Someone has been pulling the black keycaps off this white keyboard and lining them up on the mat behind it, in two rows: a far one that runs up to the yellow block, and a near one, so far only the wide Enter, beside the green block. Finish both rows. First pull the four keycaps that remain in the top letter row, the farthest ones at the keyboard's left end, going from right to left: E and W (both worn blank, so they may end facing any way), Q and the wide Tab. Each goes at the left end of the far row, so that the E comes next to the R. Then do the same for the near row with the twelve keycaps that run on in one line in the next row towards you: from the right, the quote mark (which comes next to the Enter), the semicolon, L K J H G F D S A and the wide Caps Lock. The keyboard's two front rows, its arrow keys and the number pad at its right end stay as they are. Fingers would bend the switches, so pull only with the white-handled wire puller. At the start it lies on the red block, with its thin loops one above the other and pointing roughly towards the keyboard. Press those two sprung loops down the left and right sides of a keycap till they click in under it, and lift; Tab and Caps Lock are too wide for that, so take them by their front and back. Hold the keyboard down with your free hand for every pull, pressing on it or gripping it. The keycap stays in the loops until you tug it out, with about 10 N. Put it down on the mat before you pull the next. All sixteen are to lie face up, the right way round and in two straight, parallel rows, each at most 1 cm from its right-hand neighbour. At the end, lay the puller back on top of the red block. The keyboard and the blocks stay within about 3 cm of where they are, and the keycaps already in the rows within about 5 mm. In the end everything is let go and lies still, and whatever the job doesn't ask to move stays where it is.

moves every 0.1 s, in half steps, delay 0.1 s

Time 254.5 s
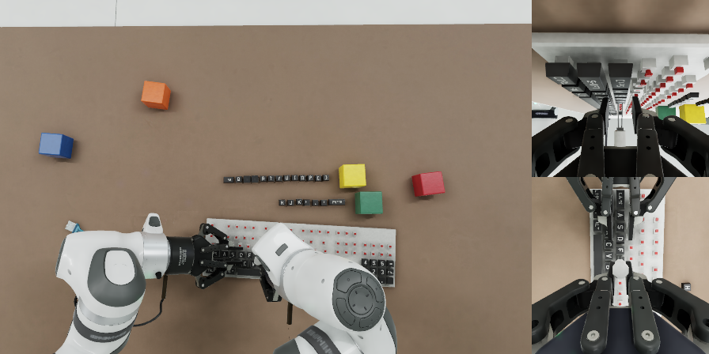C584 R497696225465594502506500600015e591582147 L485710226582556494507500600028e409585154

R500496500 L496514501
R500496500 L496514501
R500496500 L496514501
R500496500 L496514501
L496514501
L496514501
L496514501
L496514501
L496514501
R498478501 L496514501
R498456501 L496514501
R497442503 L496514501
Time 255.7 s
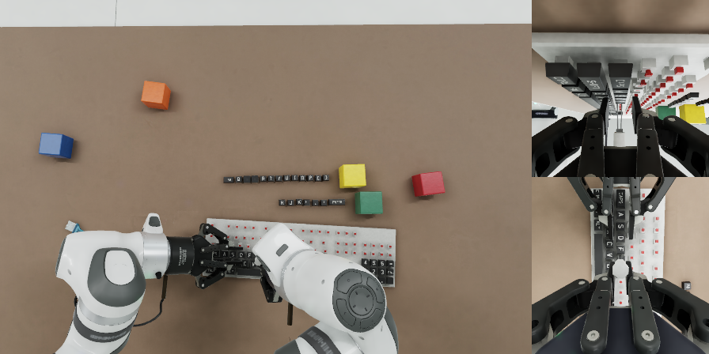C584 R497695225465594502506500600015e591582146 L485710226582556494507500600028e409585154

R494436502 L496514501
R494444502 L496514501
R494460502 L496514501
R494482502 L496492501
R494496505 L496470501
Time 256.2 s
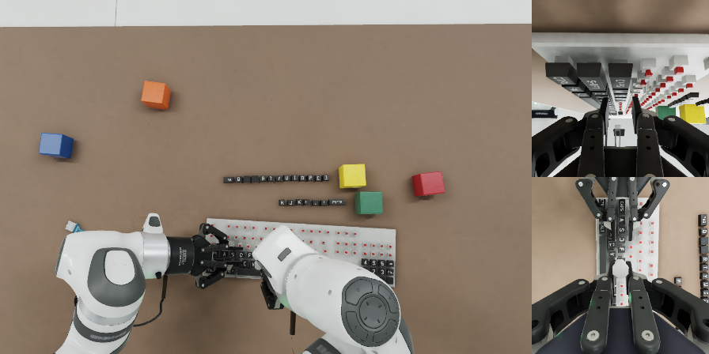C584 R498685225465594502506500600015e595581142 L485710226582556494507500600028e409585154

R492502506 L507452502503500503514
R492504506 L517438499503500503514
R492504506 L515442496500500503513
R492504506 L522448489
R492504506 L526456484
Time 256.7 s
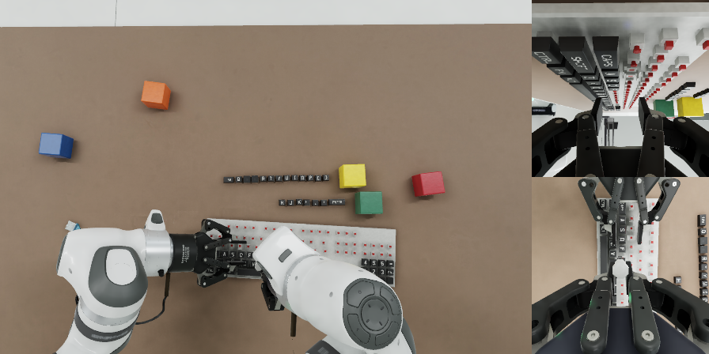C584 R498684224465594502506500600015e595581142 L488706227583556495507499600042e409584153

R492504506 L529462482
R492504506 L529466484499500506500
R492506506 L525468487499498506500
R494506505 L521470488499498506500
R494506505 L520472489499496506500
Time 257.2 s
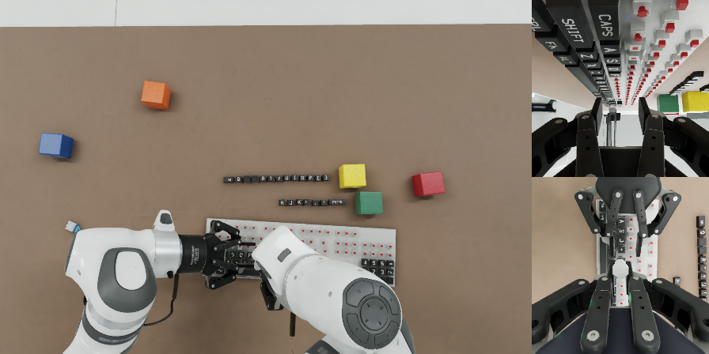C584 R497684225465594502506500600015e595581142 L494703226583556493509499600042e410584151

R495504504 L521474491
L521476491
L518476490
L512476493
L508478494
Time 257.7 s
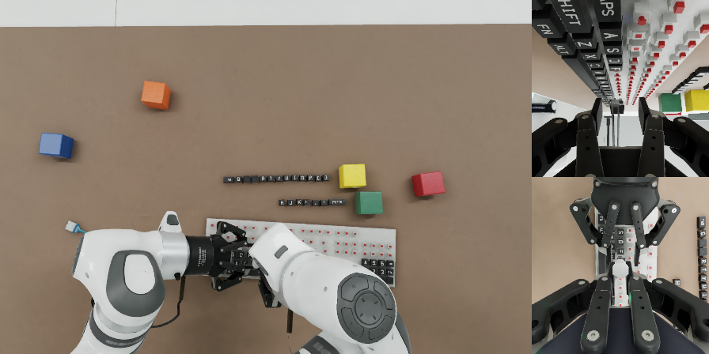C584 R496685225465594502506501600015e594581143 L496703226582557493509499600042e410584151

L506478495
L505478493
L505478493
L503478495
L501480494
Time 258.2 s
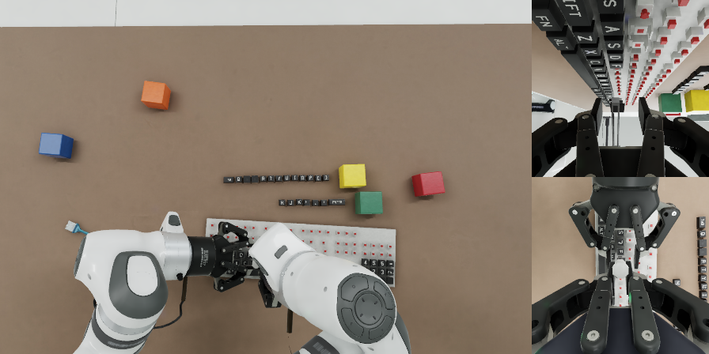C584 R496685225465594502506501600015e594581143 L497702226582557494508500600042e410584151

L496486495
L492494496
L489504493
L489508493
L495508494
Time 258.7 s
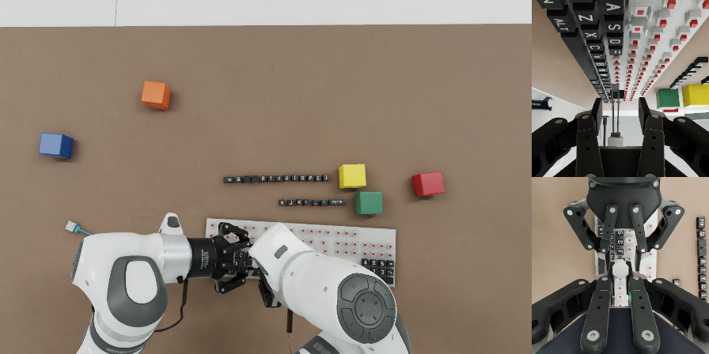C584 R496685226465594502506500600015e594581143 L497700226582558495506500600042e410583148

L499504496
hold
hold
hold
hold
L501498502502502499460
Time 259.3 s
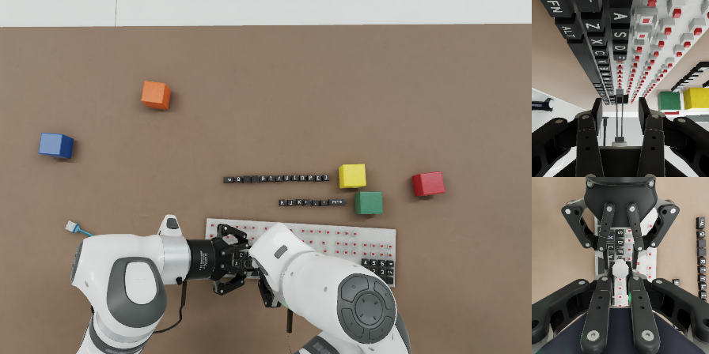C584 R496685226465594502506500600015e594581143 L497701225581558495506500600042e410583148

L501498502502502499460
L501498502502502499460
L501498502502502499475
L501498502500502497486
L501498502499502498486
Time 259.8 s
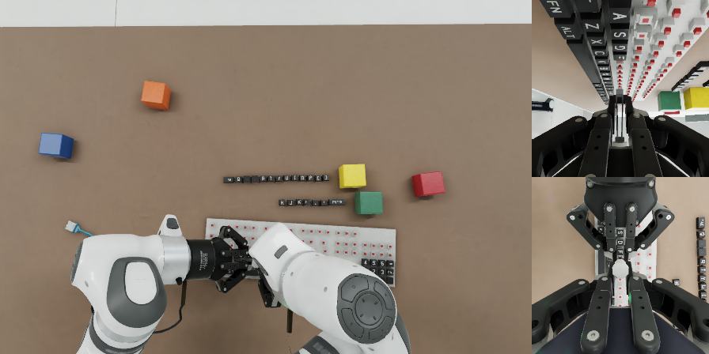C584 R496685226465594502506500600015e594581143 L497700225581558495507499600013e410583148

L501498502499502498486
hold
hold
hold
hold
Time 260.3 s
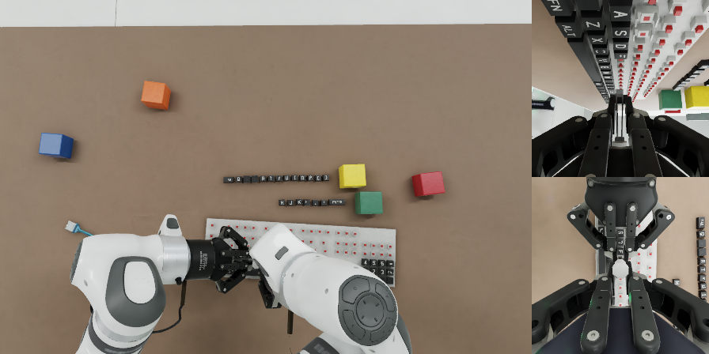C584 R496684225465594502506500600015e595581143 L497700225582557494507500600013e410583148

hold
hold
hold
L500502503
L500502503
L500504503
L500502503
L500504503
L500504503
L500504503
L500504503
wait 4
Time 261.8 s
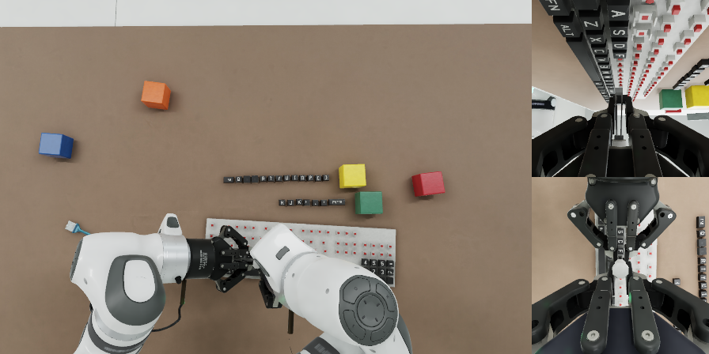C584 R497685225465594502506500600015e595581143 L497700225582557494508500600013e410583148

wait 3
R500478500 L500508500
R500458500 L500516500
R500436500 L500522500
R500418500 L499528498
R499422498 L483532501
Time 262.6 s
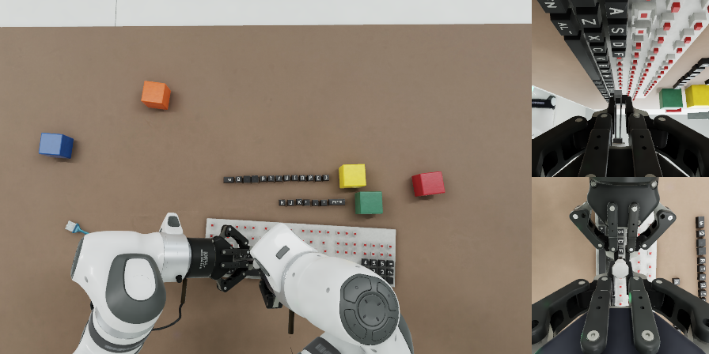C584 R497683225465594501506501600015e595581142 L498700225582556493508500600013e410584149

R496428498 L464536501
R492434496 L450534520501494504490
R496450493 L446522539501494504490
R501474492 L468510559503496503490
R502488493 L495500576503496500490
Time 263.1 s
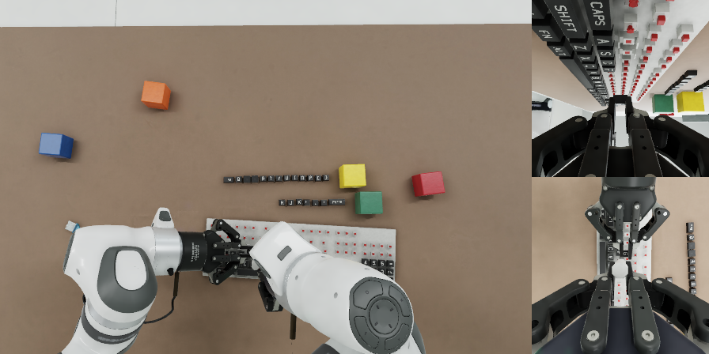C584 R496675226464593502506500600015e597581140 L491702231582557496505500600013e410585153

R500494497 L518500579
R496510501 L539512579500498500490
R490522503 L549524579497496503490
R484532503 L553530575497494503490
R479552506 L561538562496494501490
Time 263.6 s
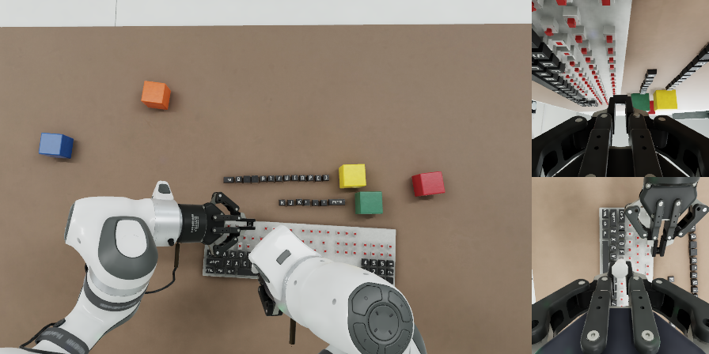C584 R496675224465594501506501600015e597581140 L494703246582557498504498600013e410588163

R476564509 L564540546497496503490
R476568512 L561538533497496503490
R476562512 L556532524497496503490
R480546511 L543520514
R483538511 L535518508497494503490
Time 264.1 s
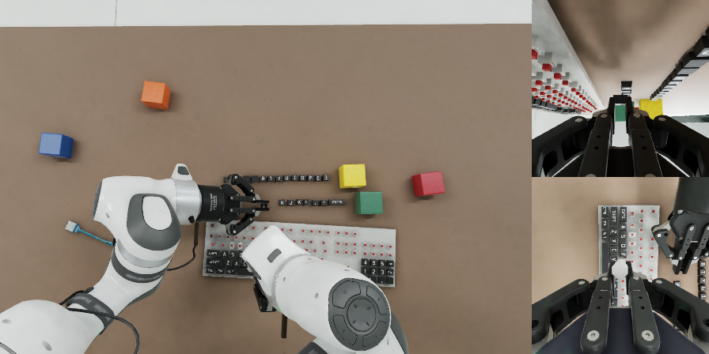C584 R494683224466594501506501600015e594581143 L501709254583556498503499600013e412594174

R486534509 L530516502497494503490
R486532509 L527516499497494503490
R488534507 L529516497498494501490
R488534507 L529514497498494501490
R488528507 L526510497498494501490
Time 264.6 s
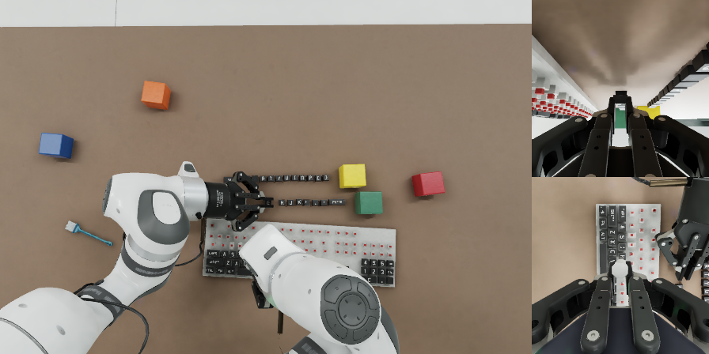C584 R493687225466594501506501600015e592582145 L503713255582557498502499600013e414596177

R488522507 L524504498500494500490
R489518506 L523500497500494500490
R489514506 L520496496500494500490
R489514506 L521502494500494500490
R491514505 L521508494500494500490
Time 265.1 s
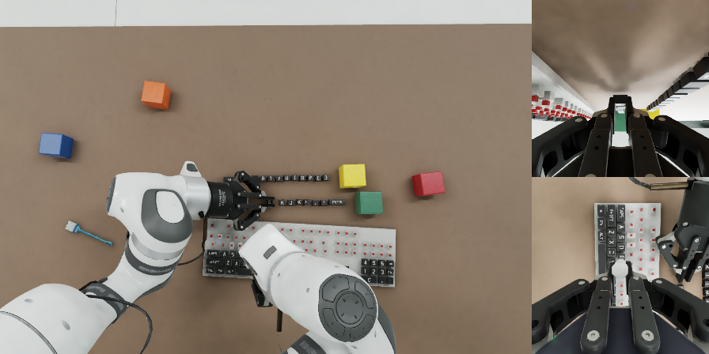C584 R493688225466594502507500600015e591582145 L504714255582557499502500600013e414597178

R493512504 L518510493
R497506503 L513508494
L510504497
L510500497
R500494500 L510498497
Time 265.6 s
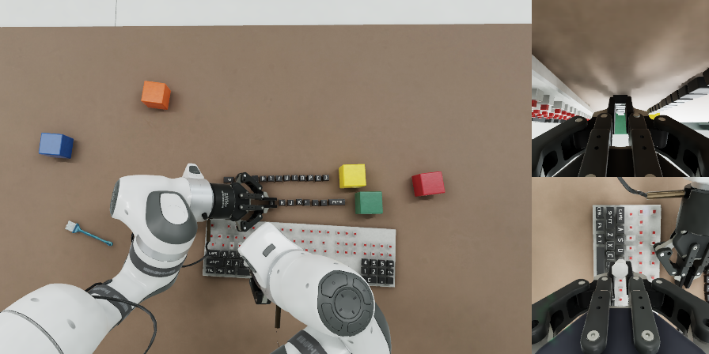C584 R492690226465594502506500600015e590583147 L505715255582557500500501600013e415598179

R500494500 L509500498
R500494500 L506500498
R500494500
R500496500
R500496500
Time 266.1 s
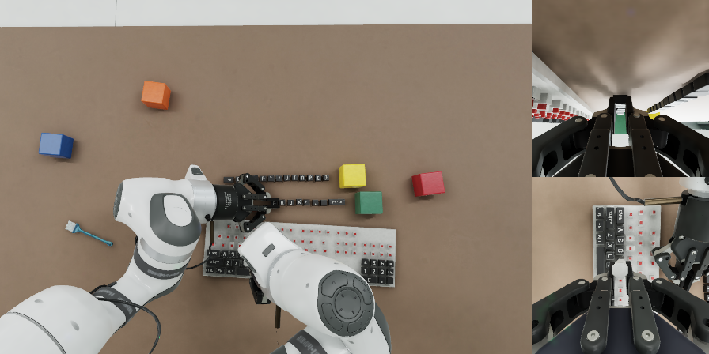C584 R492690226465594502506500600015e590583147 L506715255582557501499500600013e415598178

hold
hold
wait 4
L497496500500500500514
L497494500500500500514
L497492500500500500514
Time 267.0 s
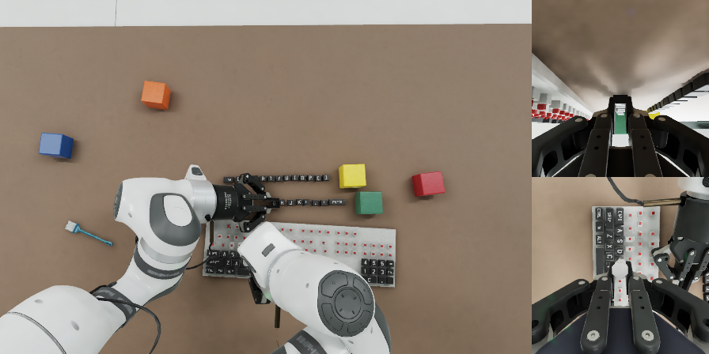C584 R492690226465594502506500600015e590583147 L506715255582557501500500600021e415598178

L497490500500500500507
R500502497 L497478500
R500506497 L497468500
R500510497 L478448489
R500512497 L458430477498504501500
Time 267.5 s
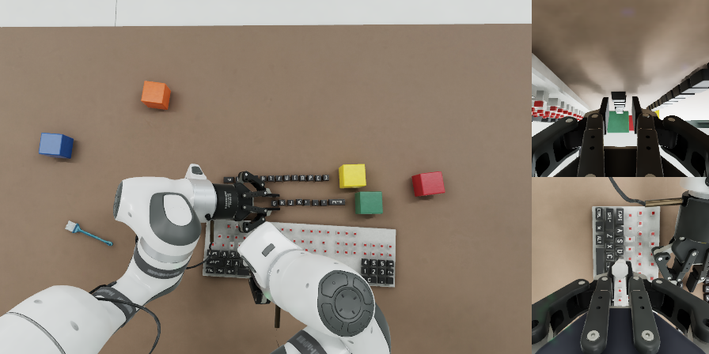C584 R492690226465594502506500600015e590583147 L507714256582557501499499600028e415596177

R500512497 L435430455
R500512497 L414438433494506502500
R500512497 L401452416493506504500
R500512497 L421468425494506505500
R502512499 L423478418494506505500
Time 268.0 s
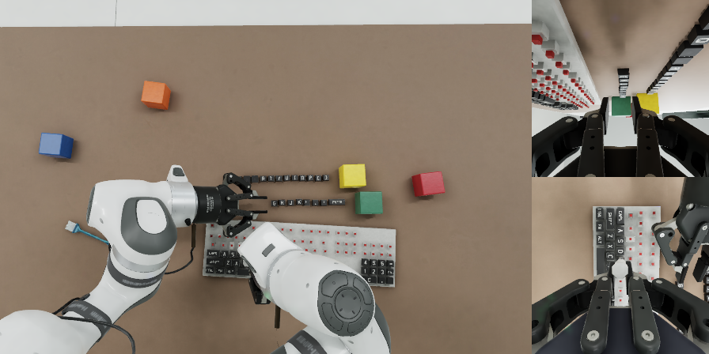C584 R492690226465594502506501600015e590583147 L498705253583556501500497600028e412591169

R500508500 L426484413495508504500
R498506504 L419488404495510504500
R497504505 L433488421497508505500
R497502505 L439492418498508504500
R497502503 L448496421498508504500
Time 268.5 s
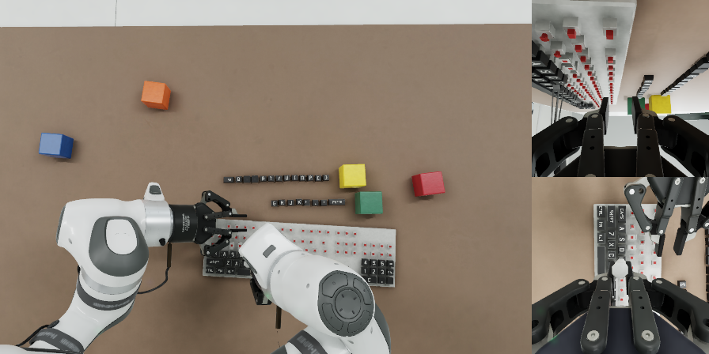C584 R492691225465594502506501600015e590583147 L487704242583556499502499600028e409587160

R497502503 L453500420498508504500
L457500424497508503500
L460498432498506501500
L467492447
R498502501 L475494453
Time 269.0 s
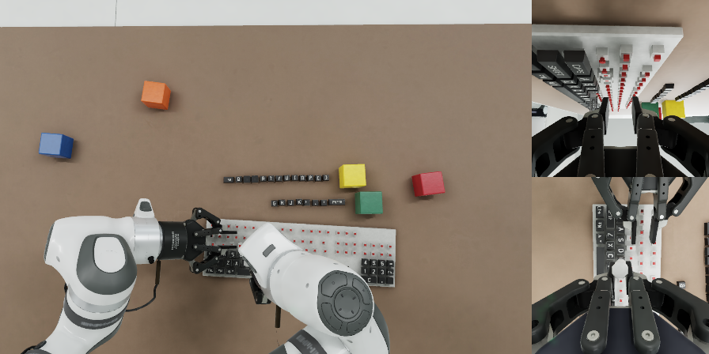C584 R492692225465594502506500600015e590583147 L482706233582557497504499600028e408585155

R498504501 L484496459
R498504501 L488498460499506498500
R500506500 L491498461
R500506500 L495500463
R500506500 L495500463
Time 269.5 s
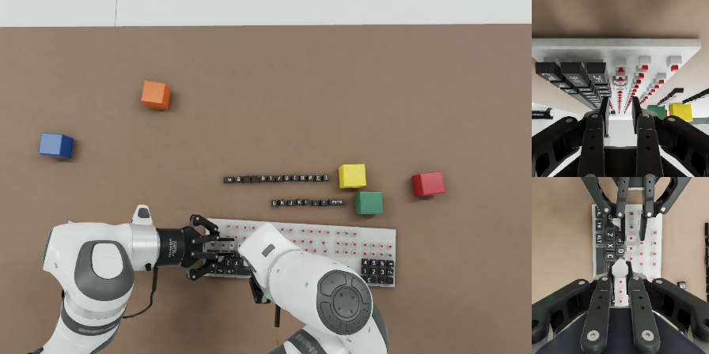C584 R492692226465594502506500600015e589583147 L481708230582558496506499600028e408584153

R500504500 L496498467
L499496470
L499492473
L498490476
L498490476
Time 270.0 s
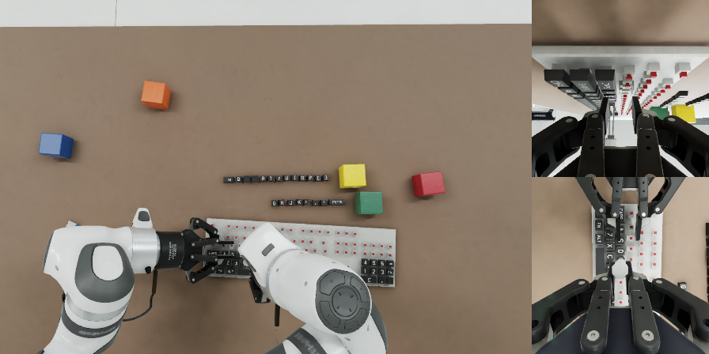C584 R492693226465594502506500600015e589583148 L480709229582557496506499600028e408584153

L498490476
L498490478
L497490484
L496492493
L497494497
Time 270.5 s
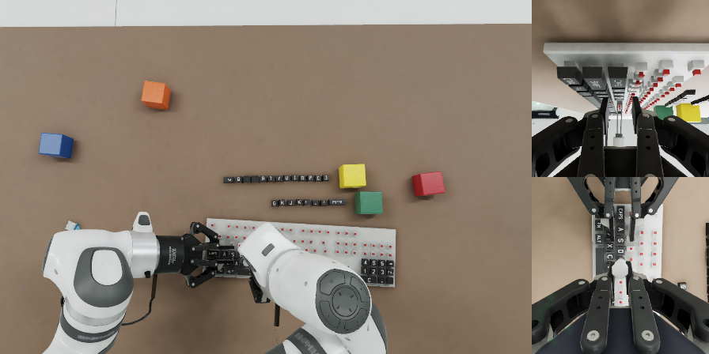C584 R492693226465594502506500600015e589583148 L481708226582557494507500600028e407584151

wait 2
L501502504
L501502504
L501502504
L501502504
L501502504
L501502504
L503502503
L503502503
L503502503
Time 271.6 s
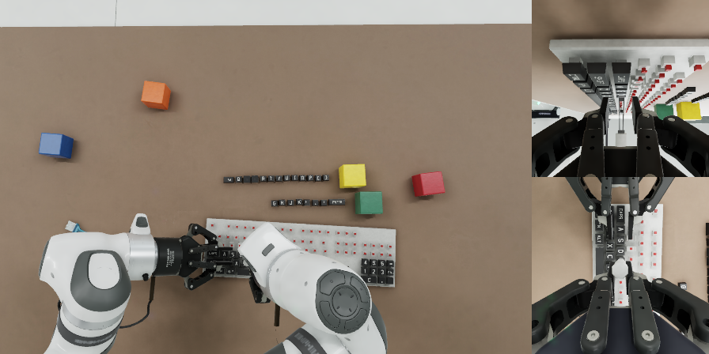C584 R492693226465594502506500600015e589583148 L480707226582557495507499600028e407584150

R502508499 L503508503
R503516500 L501514502
R503524500 L501518502
R504530499 L501520504
R506530501 L501518504
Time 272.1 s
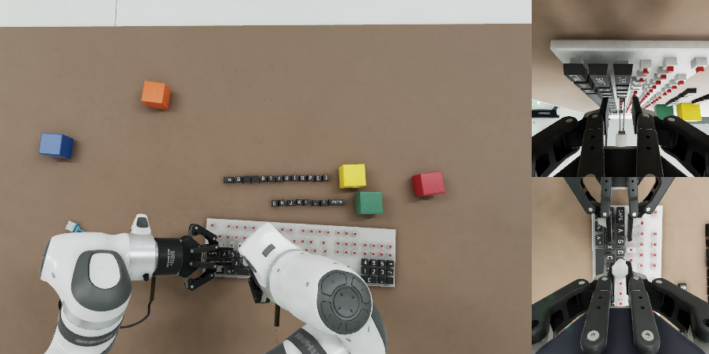C584 R491693226464593502507500600015e589583148 L480708225582557495506500600028e407584150

R507530499 L501518504
R503524500 L501518507
R501518502 L501518507
R500512503 L501520507
R498502501 L501518507
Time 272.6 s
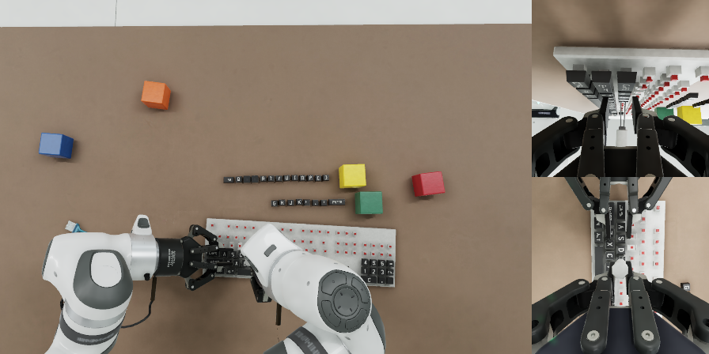C584 R492696225464593502506500600015e589583148 L480709225582557494506502600028e407584151

R497496503 L500516510
R497496503 L500514510504504502500
R497496503 L500514510507504502500
R497496503 L500514510507504502500
R497496503 L500514510507504502500
R497496503 L499514508
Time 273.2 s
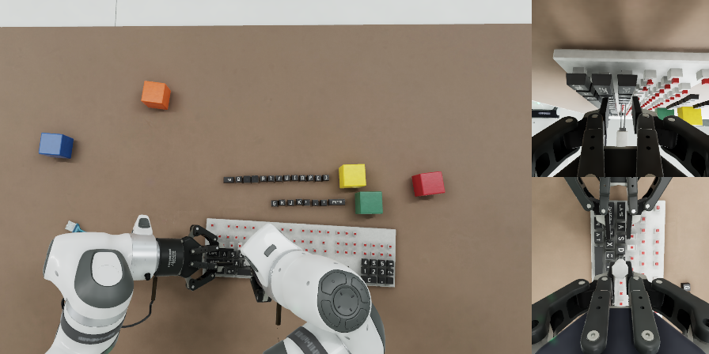C584 R492696225464593502506500600015e588583148 L480710225582557494506501600028e408584152

R497496503 L498514507
R498496501 L498514504
L497514503
L497514503
L497514500
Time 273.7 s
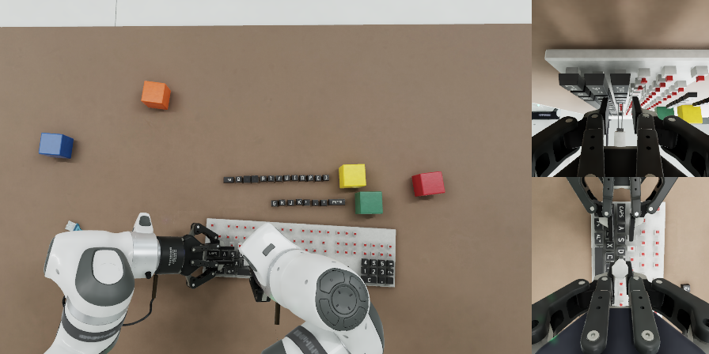C584 R492696225464593502506500600015e588583149 L481710226582557494507499600028e408584153

L497514500
L497514500
L497514500
L497514500
L497514500
L497514500
L497514500
R504478502 L497514500
R503456500 L497514500
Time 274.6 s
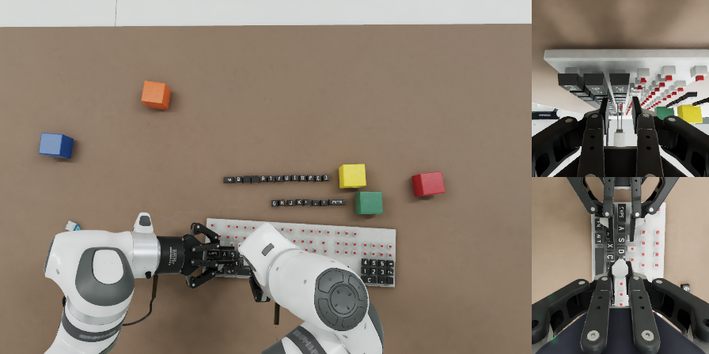C584 R492696225465594502506501600015e588583148 L481710226582557494507499600028e408584153

R501442502 L497514500
R500432500 L497514500
R500434497 L497514500
R505448491 L497514500
R508470488 L497492500
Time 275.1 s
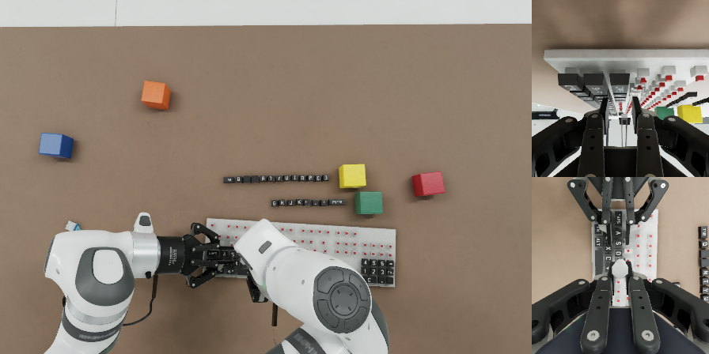C584 R491687227465594502506500600015e590583147 L481710226582557494507499600028e408584153

R508484488 L497470500
R508494491 L507454499500500503514
R508496491 L517438496498500501514
R508496491 L516440492497500503513
R506496492 L523446487
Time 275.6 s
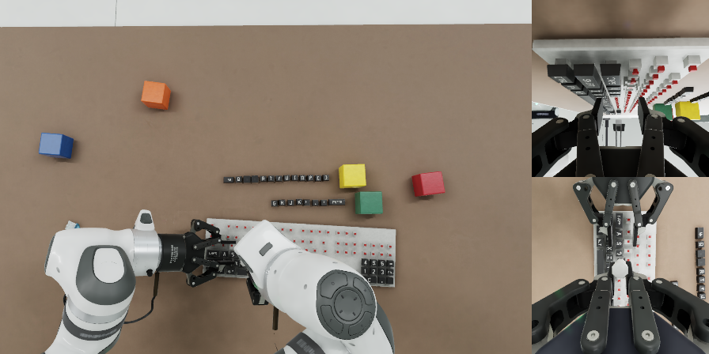C584 R491685226465594502506500600015e591582146 L483707228583556495507498600042e408584152

R506496492 L527452483
R506496492 L530458480
R506498492 L529462482
R505500493 L526466484
R503500495 L523468484
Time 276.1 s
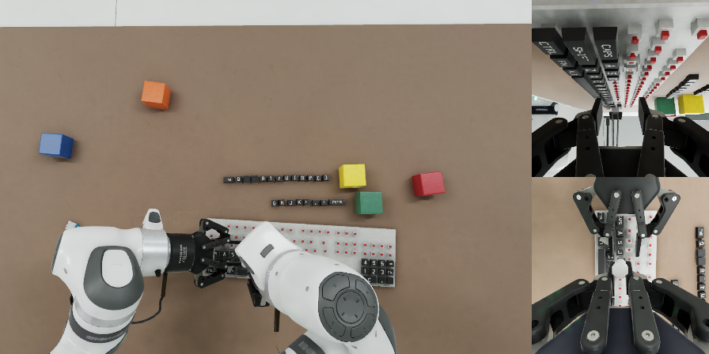C584 R492685226465594502506500600015e592582145 L488704227582556494509499600042e409584151

L521470485
L523470487
L524470488
R496502501 L520470489
R497502503 L514472491497494500500
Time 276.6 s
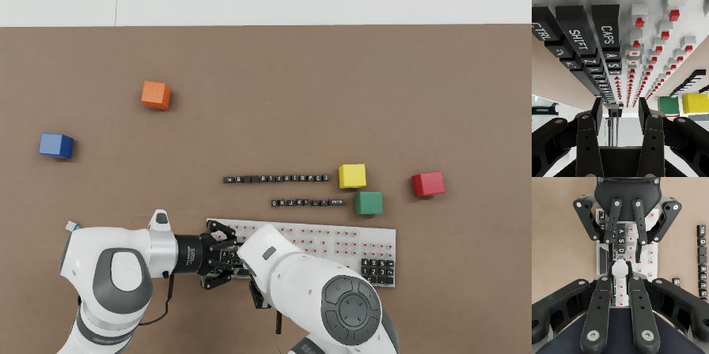C584 R492685225465594502506500600015e592582144 L491704226582557493510498600042e409584150

R497502503 L509474492497494500500
R497502503 L506474492497494500500
R497502503 L505474491
R497502503 L507474489
R497502503 L505474491
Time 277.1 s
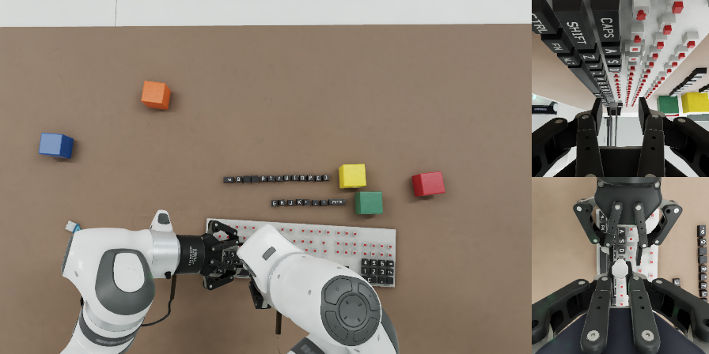C584 R492685225465594502506500600015e592582144 L492703226582557494508499600042e409584150

R497502503 L501478492
R497502503 L495486494
R497502503 L492496494
R497502503 L489504493
L492506494
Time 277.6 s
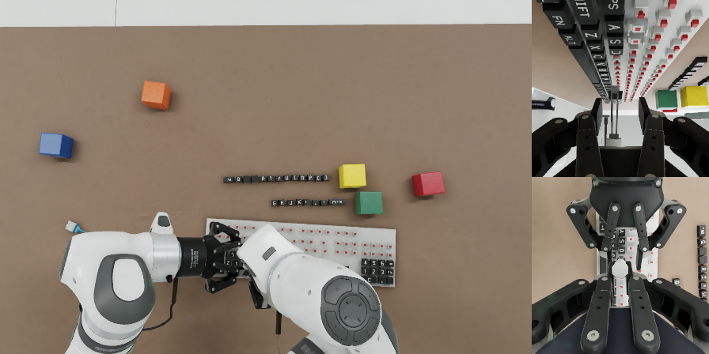C584 R492684225465594502506500600015e592582144 L493700226582557495507499600042e409583147

L497506497
hold
hold
hold
hold
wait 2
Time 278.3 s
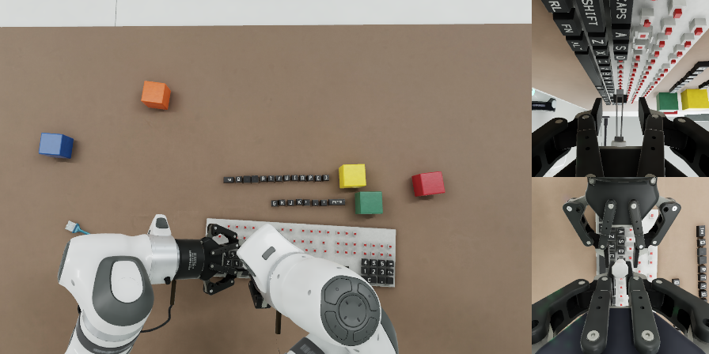C584 R492685225465594502506500600015e592582144 L492700225582557495506500600042e409583146

hold
hold
hold
L501500502500502500460
L501500502500502500460
L501500502500502500460
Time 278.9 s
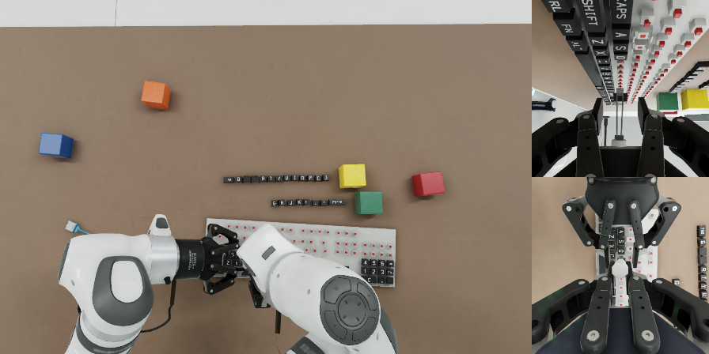C584 R492685225465594502506500600015e592582145 L492700225582557495506500600024e409583146

L501500502500502500476
L501500502500502500487
L501500502500502500487
L501500502500502500487
hold
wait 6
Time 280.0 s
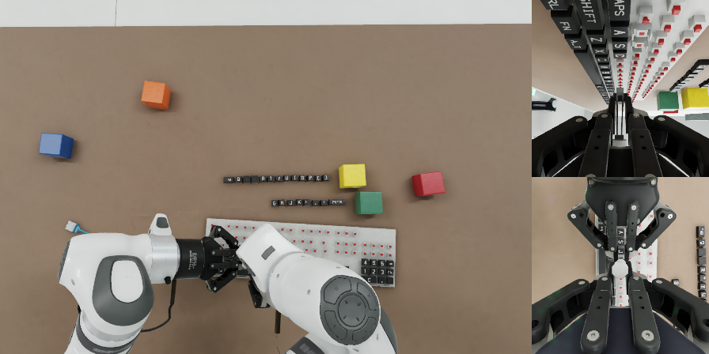C584 R492685226465594502506500600015e592582145 L492700225582557494507499600013e409583146

hold
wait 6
R500476500 L498508501
R500456500 L498514501
R500436500 L498522501
R500418500 L498530501
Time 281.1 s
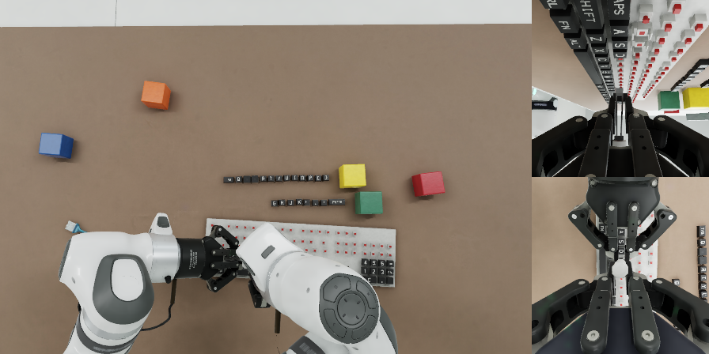C584 R492684226465594501506501600015e592582144 L493700225582557494508500600013e409583147

R502424499 L481532502
R509446498 L470524504
R516472495 L460506527503496500490
R519490495503500495490 L455492547503494500490
R519496495502500493490 L475488567503494500490
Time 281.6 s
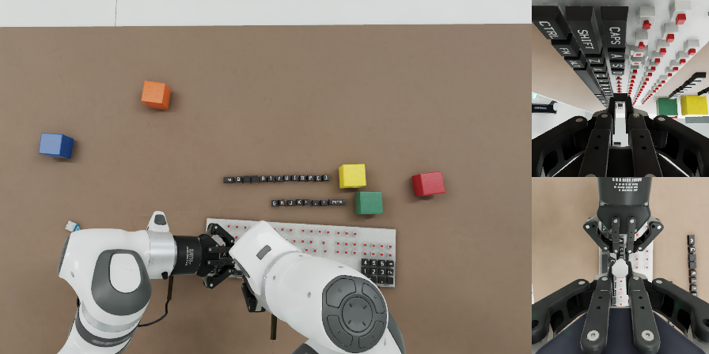C584 R489675226463593501506501600015e593582143 L489704227582557494507501600013e409584150

R519496495502500493490 L497492582
R516494495 L514498584
R507504496 L533512584497494500490
R499520498 L544524585496494501490
R493532498 L549530582496492501490
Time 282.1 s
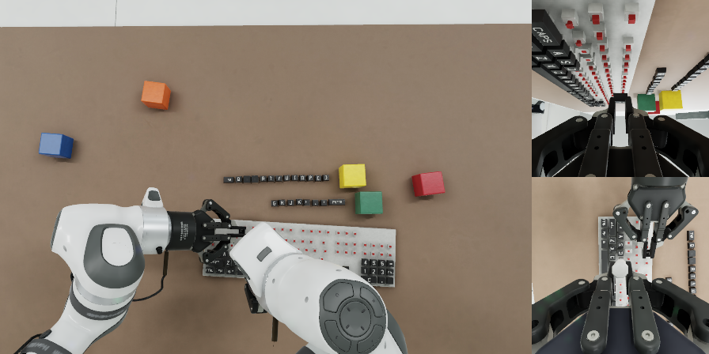C584 R491675226466594502506501600015e594581143 L489702242582557497505498600013e409587159

R486550501 L554536569497492503490
R479558506 L557540554497492503490
R475564510 L554538541495494504490
R475562510 L549530532497492503490
R478548511 L537518524497492503490
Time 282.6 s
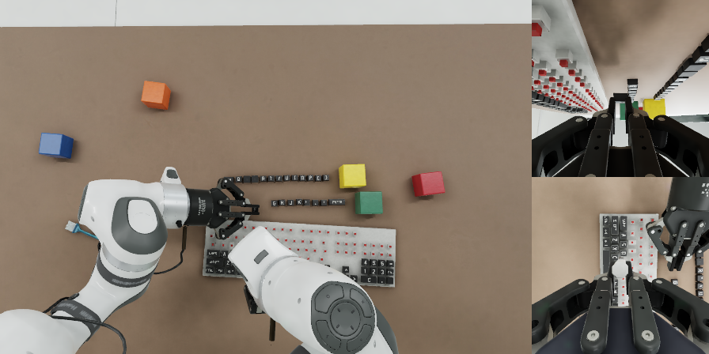C584 R490682224467594501506501600015e592582144 L496709252582556497504499600013e411592171

R480542511 L530516517497492503490
R482536510 L526514513498492501490
R484534508 L523514509498490501490
R484534508 L523514507498490501490
R485534507 L523512507498490501490
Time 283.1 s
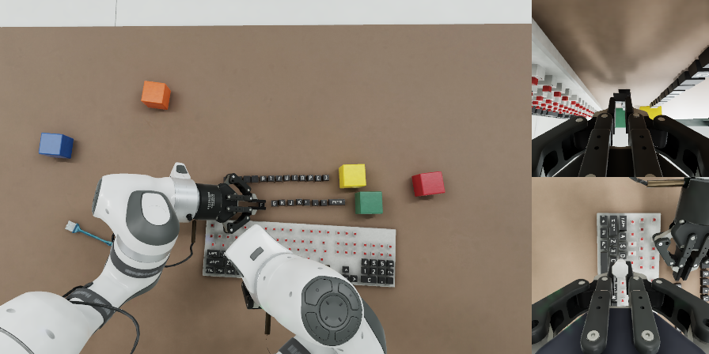C584 R489686225467594502506501600015e590583146 L499713254582557497504499600013e412595176

R485530507 L521506506500492500490
R485524507 L518500506500492500490
R485520507 L516498507500492500490
R485518507 L515496506501492502490
R485516507 L514502504501492502490
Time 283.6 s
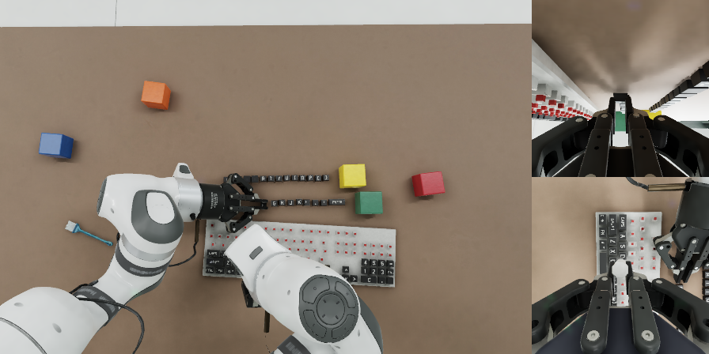C584 R489688225467594502507501600015e589583147 L500714254582557497503500600013e413596177

R487516506 L515508503500492500490
R488516504 L513508500500494500490
R490512503 L510506500
R493506501 L508502504
R494498499 L507502502
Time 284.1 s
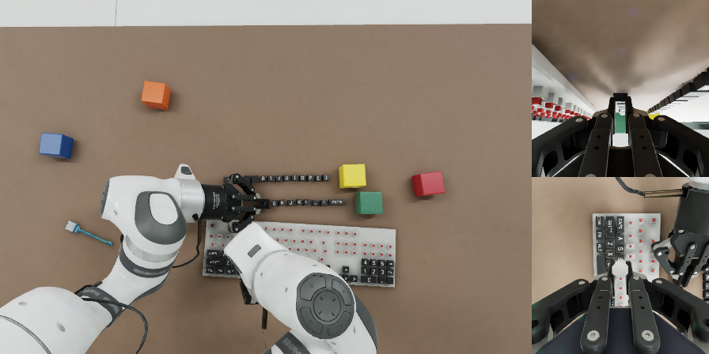C584 R488690226467594502507500600015e588583148 L501715254582557499501500600013e413596177

R496494498 L507502502
R497492500 L507502502
R497494500 L506502501
R499494498
hold
